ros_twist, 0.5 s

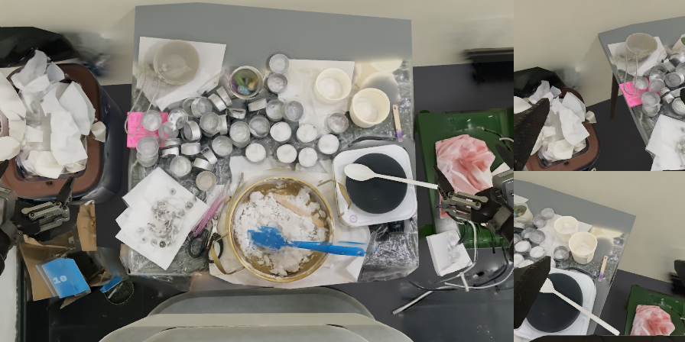R 307 -318 242, 76 27 -59, 33 -94 0, 100. L 293 326 232, 77 -22 -60, -25 -97 4, 100. Camera 137 -1 1196, 15 0 -99, -1 -100 0

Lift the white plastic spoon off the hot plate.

right_twist: {linear: {x: 0.026, y: 0.070, z: -0.048}, angular: {x: -0.17, y: 0.16, z: 0.51}}
right_gripper: {position: 0.100}
left_twist: {linear: {x: 0.000, y: 0.000, z: 0.000}, angular: {x: 0.00, y: 0.00, z: 0.00}}
left_gripper: {position: 0.100}
